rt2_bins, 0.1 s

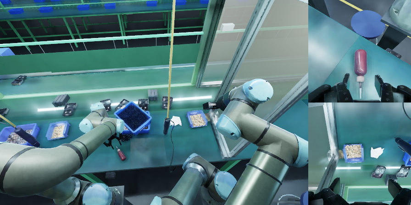R 315 -299 428, 50 0 -87, 1 100 1, 88. L 313 279 86, -41 -21 -89, -54 84 5, 50. Camera -117 27 999, 66 -3 -75, -8 -100 -3

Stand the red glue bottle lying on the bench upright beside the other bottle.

0 128 128 128 128 128 128 0 126 127 124 128 128 128 109
